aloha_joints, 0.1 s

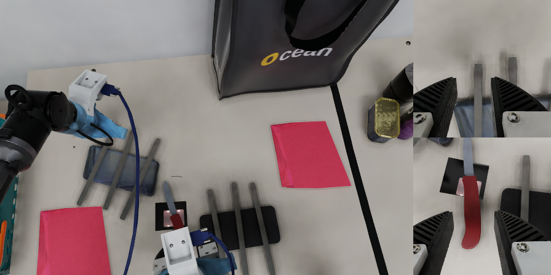R joints 80 96 -53 -43 49 99, 175 6 57, 52 8 -85, 16 -99 0, 45. L joints -16 116 -90 -4 54 12, 447 163 55, 24 -11 -97, -42 -91 0, 36. Camera 164 -40 733, 33 -3 -94, -11 -99 -1
[-0.281, 2.017, -1.577, -0.066, 0.944, 0.212, 0.37, 1.395, 1.671, -0.921, -0.745, 0.855, 1.725, 0.47]

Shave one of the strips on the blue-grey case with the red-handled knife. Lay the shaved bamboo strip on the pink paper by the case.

[-0.297, 2.085, -1.594, -0.069, 0.895, 0.218, 0.31, 1.359, 1.754, -0.888, -0.833, 0.747, 1.819, 0.41]
